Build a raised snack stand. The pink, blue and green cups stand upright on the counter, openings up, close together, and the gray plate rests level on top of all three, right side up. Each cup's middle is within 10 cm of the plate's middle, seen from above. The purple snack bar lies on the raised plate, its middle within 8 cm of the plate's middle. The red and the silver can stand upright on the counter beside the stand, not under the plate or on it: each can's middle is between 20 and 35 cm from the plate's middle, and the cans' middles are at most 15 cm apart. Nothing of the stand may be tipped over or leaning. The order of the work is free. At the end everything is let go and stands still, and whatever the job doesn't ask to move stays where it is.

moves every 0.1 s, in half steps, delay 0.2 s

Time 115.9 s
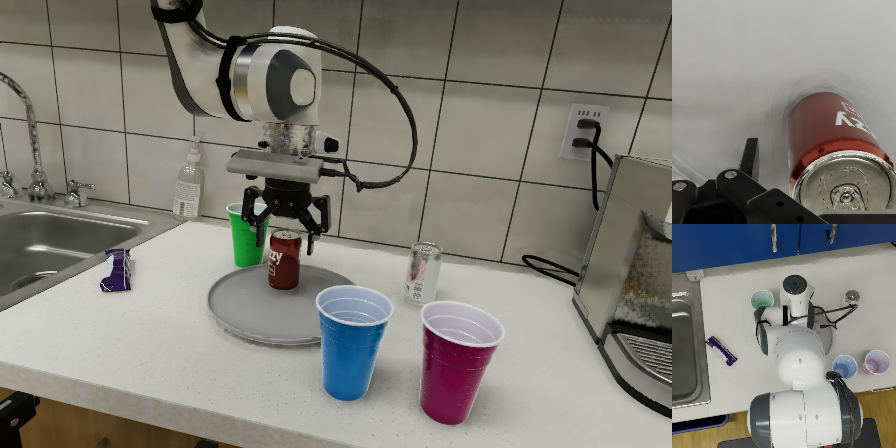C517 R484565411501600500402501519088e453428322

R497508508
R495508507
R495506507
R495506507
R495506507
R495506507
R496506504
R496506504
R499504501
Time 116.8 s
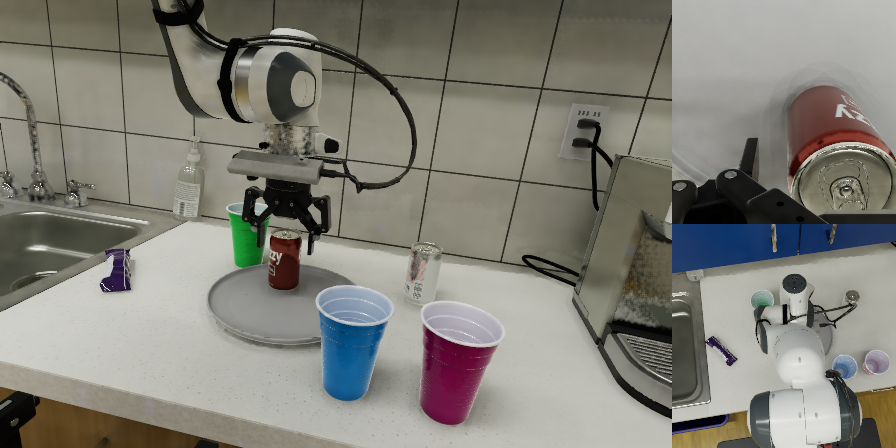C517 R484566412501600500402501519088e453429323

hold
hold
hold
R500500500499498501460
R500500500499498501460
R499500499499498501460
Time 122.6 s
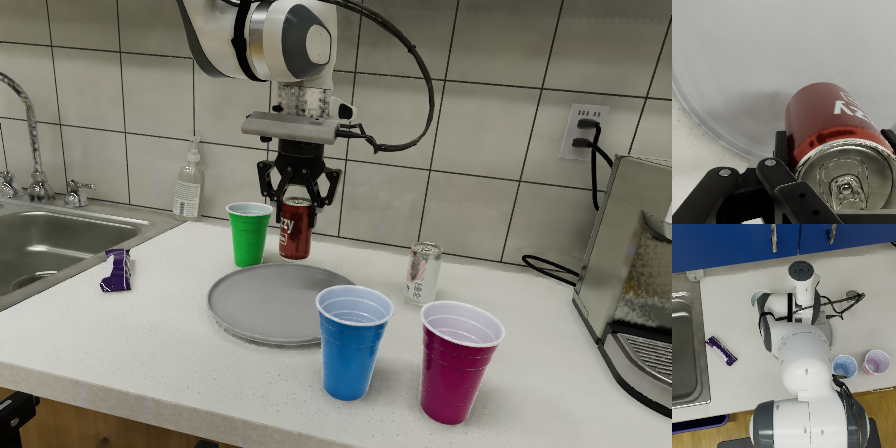C517 R490551414500600500402500519057e454426318

R657540608
R639556606
R618570601
R575582580503500506490
R542588562503500506490
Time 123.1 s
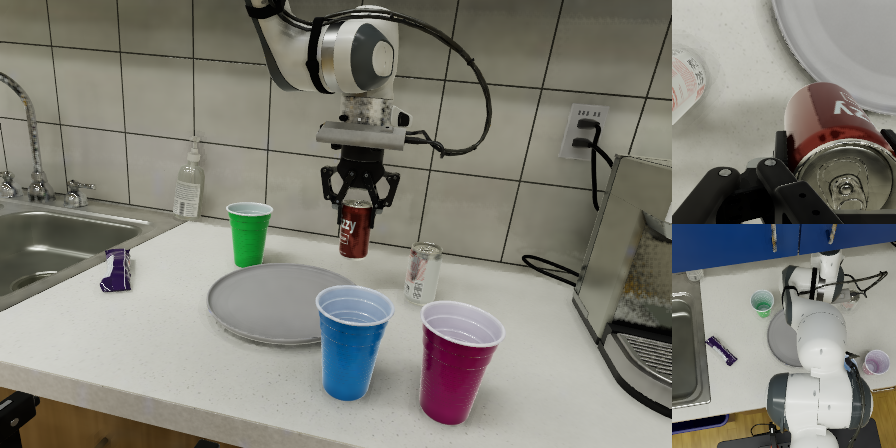C517 R519554426502600499402503519057e464440330

R515578546503500506490
R504564537504500507490
R500542533504500507490
R500526530505500506490
R499518525505500506490
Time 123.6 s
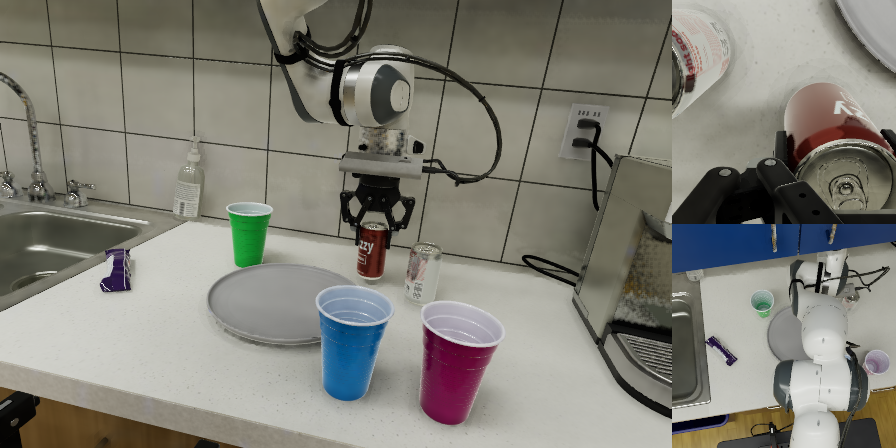C517 R524565431503600497402503519057e469451336

R497516524505500506490
R498516521505500506490
R496518520504500507490
R496518520504500507490
R496518520504502507490
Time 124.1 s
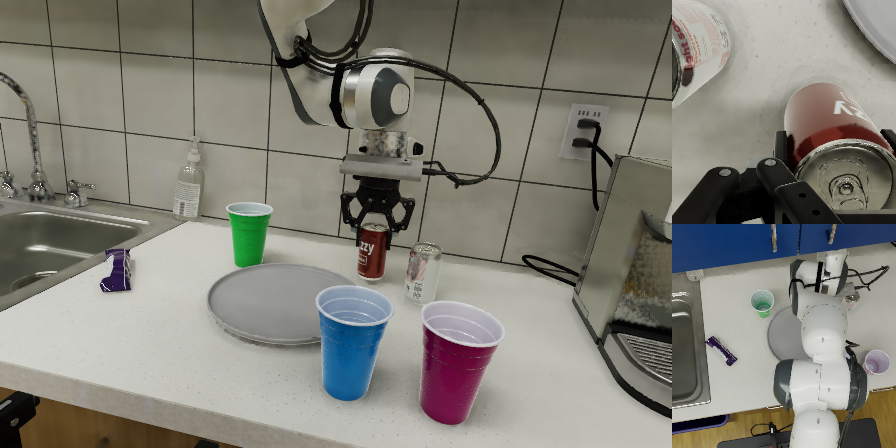C517 R525565432503600498402503518057e469453337

R495520518504502507490
R495520518504502507490
R495520518504502507490
R495520518504502507490
R495520518504502507490
R498518515504500507490
R499514511
R501508507
R500504503
R499504501
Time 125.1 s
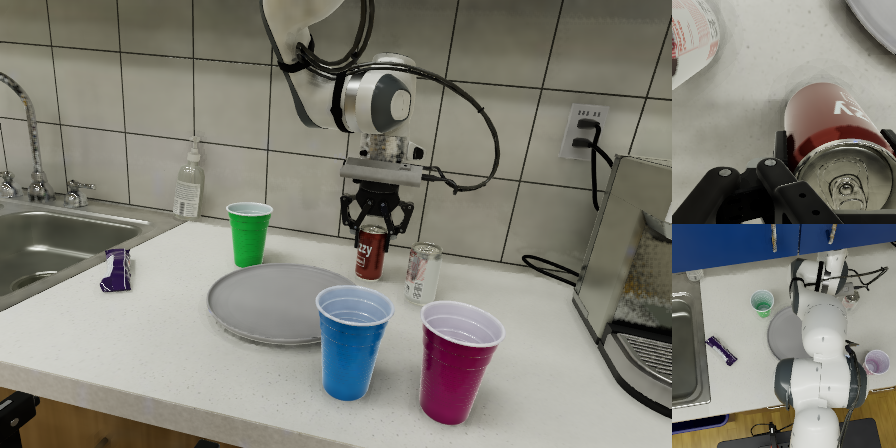C517 R524567434501600499402501519057e470455338

R497504500
R497504500
R497504500
R497504500
R497504500
R497504500
R497504500
R497504500
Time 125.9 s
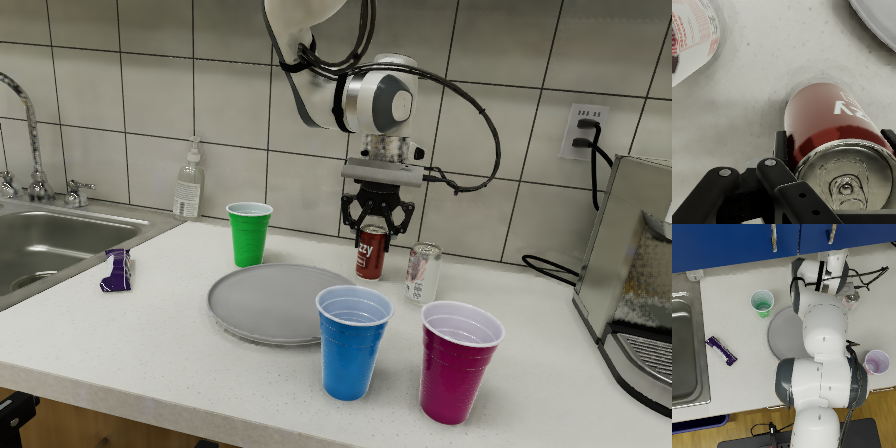C517 R525567434500600500402500519057e470455338

R497504500
R497504500
R499504499500500500531
R499504499500500500531
R499504499500500500531
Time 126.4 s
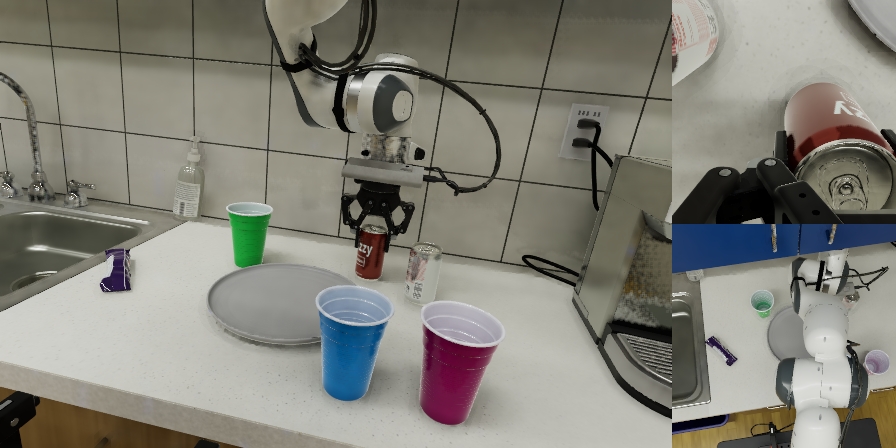C517 R524567434499600500402500519057e471455338

R501502499499500499523
R504484499500500497514
R504468499500500497505
R504432499
R500400494
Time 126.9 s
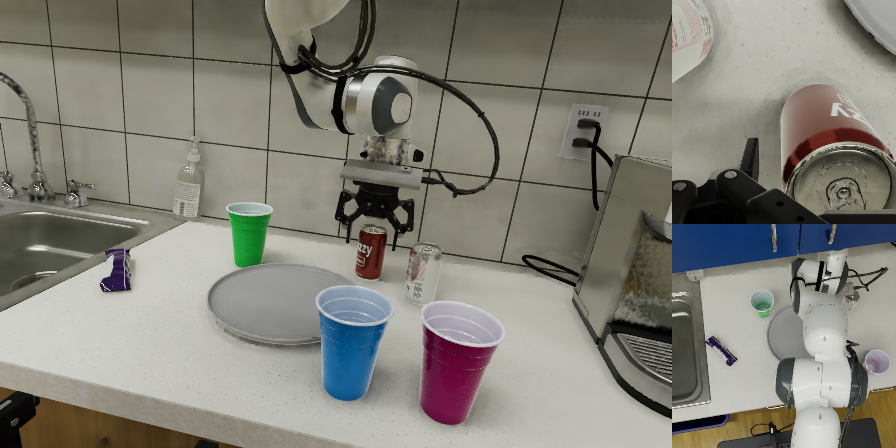C517 R524568434499600500402499519088e470455338

R463376495497500494500
R427366493498500491500
R377394492495502486460
R344426485493504480460
R326456477491504475460
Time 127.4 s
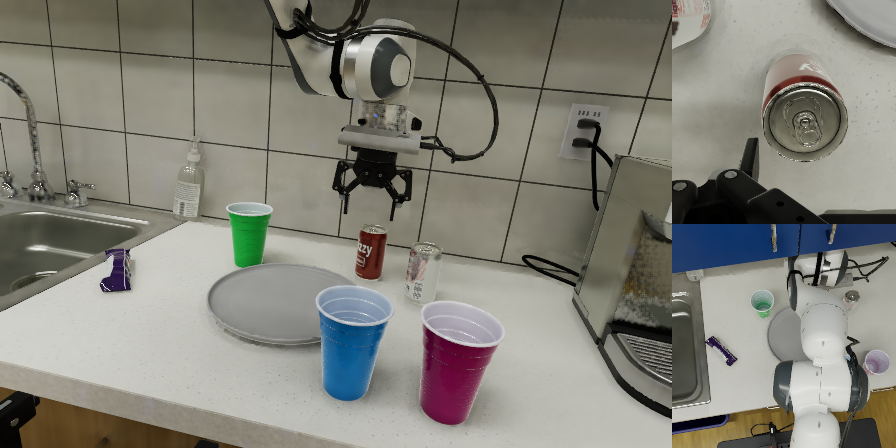C517 R519552438499600502402499517086e467449335

R327470473491504473467
R337472475494504470477
R347470477497504470486
R352468480499504472500
R355466483500506473500
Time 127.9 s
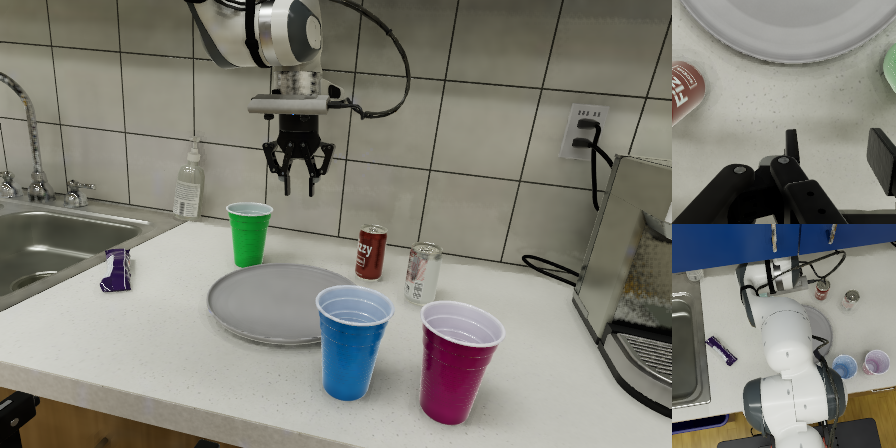C517 R483544441510599496402510516043e450439333

R375478481498506477500
R395490482498506480500
R443508482499504484500
R482522484502504487500
R512520484502504490500
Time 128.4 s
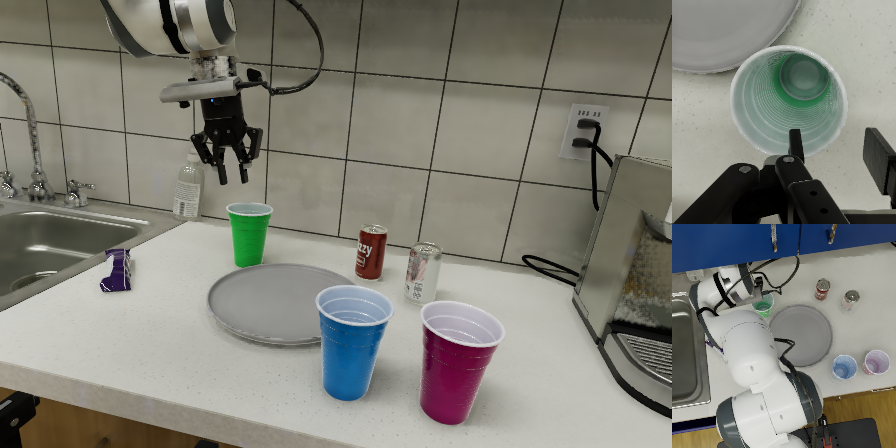C517 R450542441520598495403520516041e438436332

R523514490502504490500
R523504495505504490500
R519500497506504492500
R517498498506502492500
R517498498506502492500
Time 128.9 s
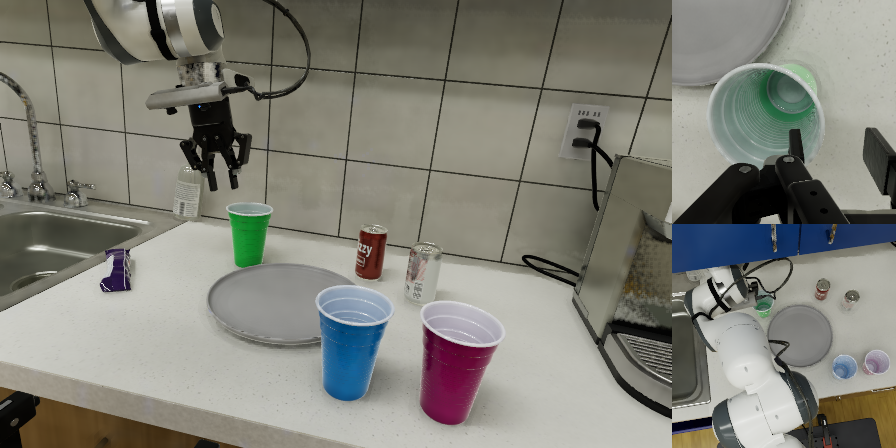C517 R450545440521598493404522517041e436437332

R517498498506502492500
R517498498506502492500
R517498498506502492500
R516498497505502493500
R512498495503502494500
R507496493
R503494494
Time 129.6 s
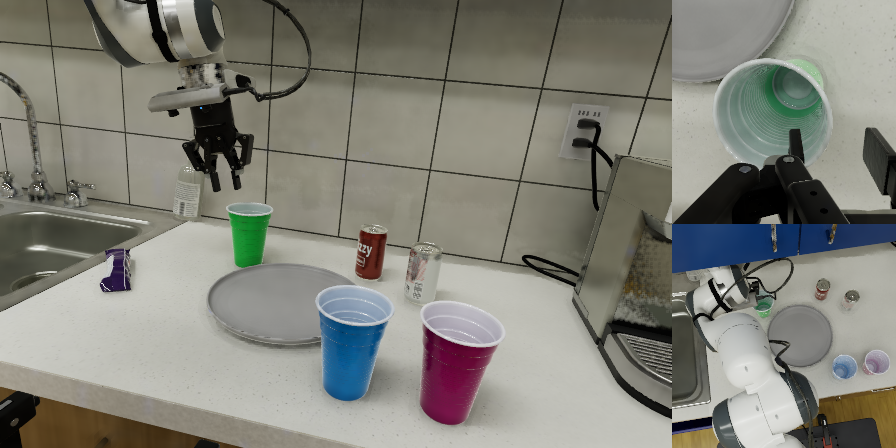C517 R451546440522597494404523518041e436437332

R503492494
R503492494
R503494494
R502494496
R502494496
R502494496
R502494496
R502494496
R500494494
R500494494
R500494494
R500494494
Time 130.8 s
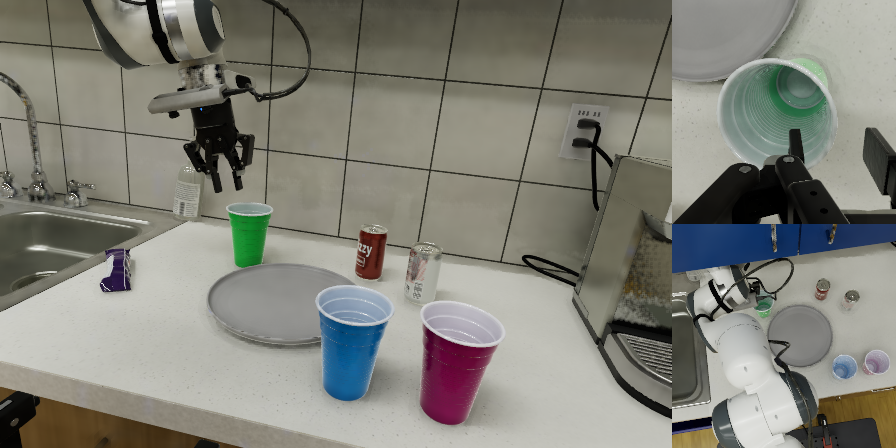C517 R452546440524597495405524518041e436436332

R502494496
R502496496
R503504497
R504514496
R509538498
R510558499
R511570501
R510576502
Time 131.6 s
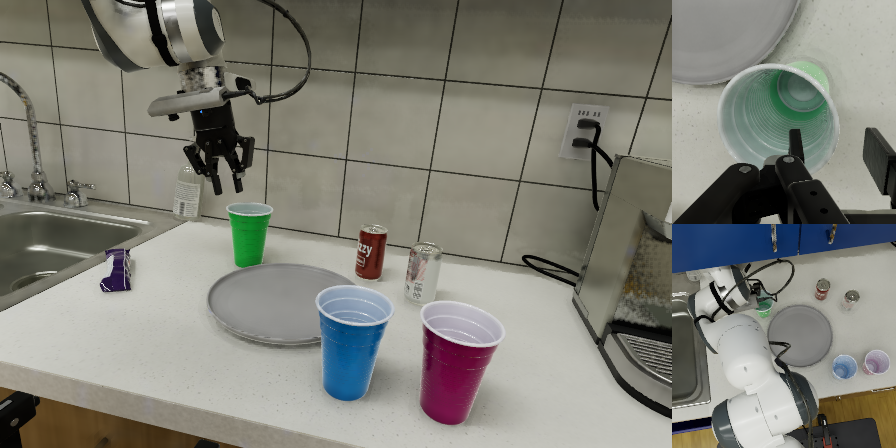C517 R452547439524597495405524518041e436436332

R508564506
R507550507
R505530509
R505514509
R505506509
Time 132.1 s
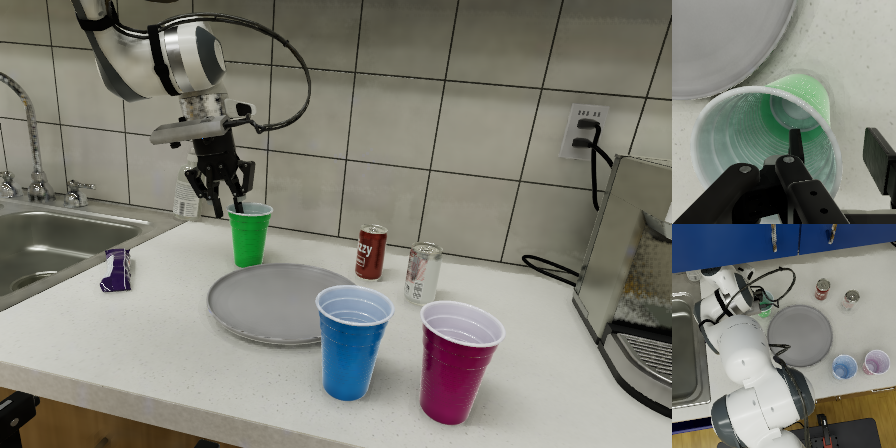C517 R453558438524597495405525518041e435440335

R505504509
R505504509
R505504509
R504504507
R502504509
R500504508
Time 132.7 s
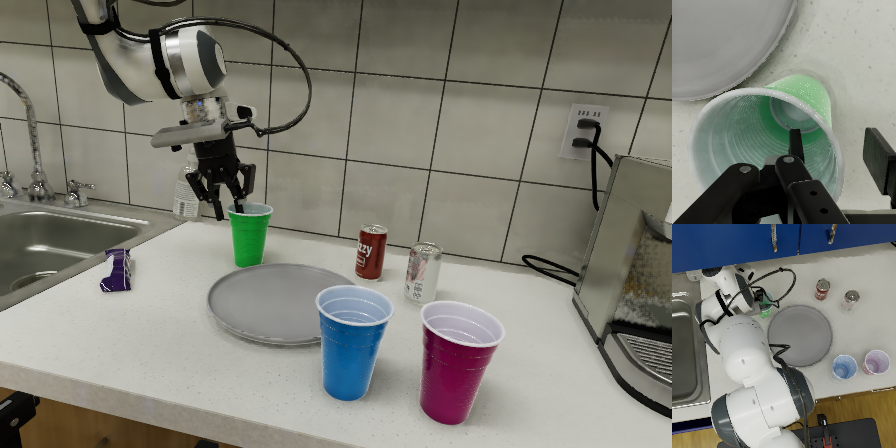C517 R454559438524597495405525518041e435440335

R498504507
R498504507
R497504506
R497504506
R497504506
R497504506
R497504506
R497504506
R497502506
R498502504
hold
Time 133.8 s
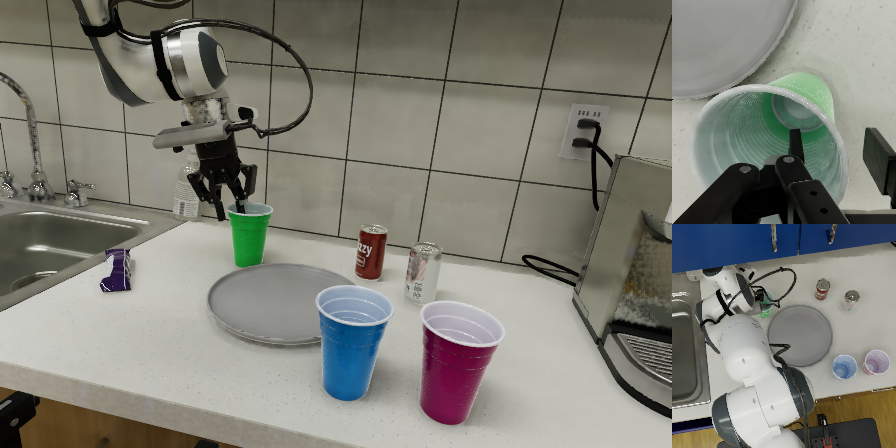C517 R454560439524597495405525518041e436441336

hold
hold
hold
R499498499500500500460
R499498499500500500460
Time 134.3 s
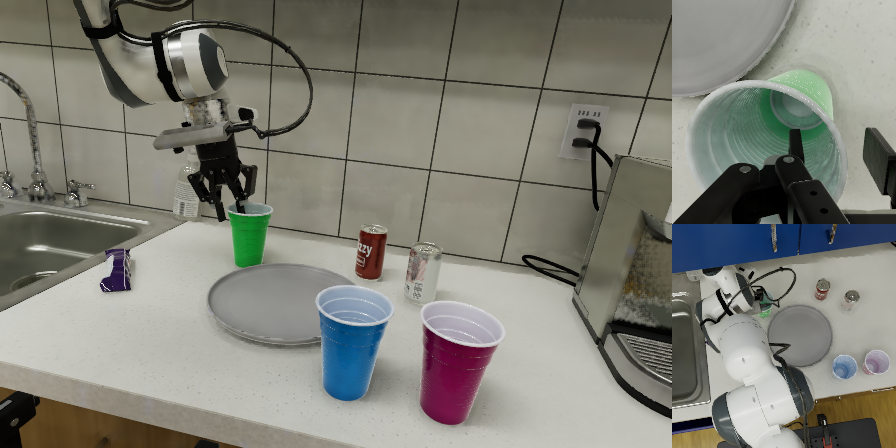C517 R454560439524597495405524518041e436441336

R499498499500500500462
R499498499500500500471
R500496497500500500481
R500496497500500500491
R500484497500500500494
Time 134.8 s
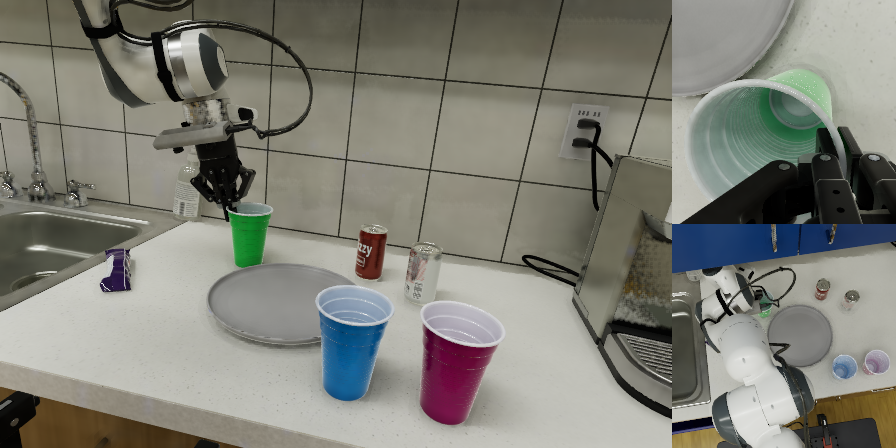C517 R454560440524597495405524518007e436441336

R500472497500500500494
R500444497500500500494
R499416493
R499412487
R500418482
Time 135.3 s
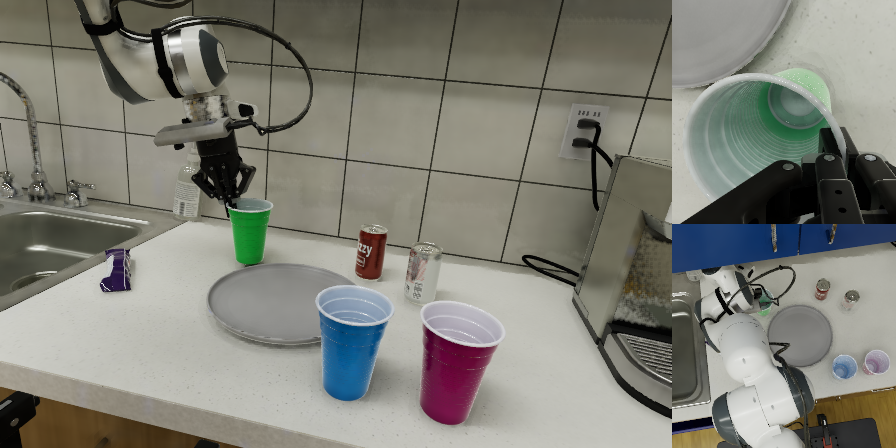C517 R454556441524597497405524519006e436440335

R498446480
R498470480494498500494
R498488480494498500494
R498494480494498500494
R500496482494498500494
